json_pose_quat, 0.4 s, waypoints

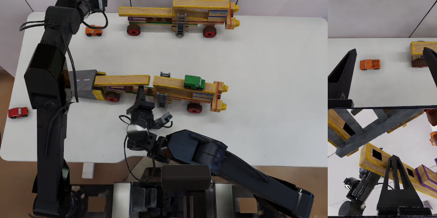R 352 104 120, 100 -1 -1, 0 49 -87, 0. L 612 259 219, 78 -3 -63, -1 -100 3, 85. Camera -1 33 954, 32 0 -95, 0 -100 0
{"right": {"position": [0.352, 0.104, 0.120], "rotation": [0.608, -0.356, 0.613, -0.357], "gripper": 0.000}, "left": {"position": [0.612, 0.259, 0.219], "rotation": [0.017, 0.903, 0.004, 0.429], "gripper": 0.085}}

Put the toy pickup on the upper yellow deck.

{"left": {"position": [0.622, 0.282, 0.166], "rotation": [0.007, 0.918, 0.006, 0.396], "gripper": 0.086}}
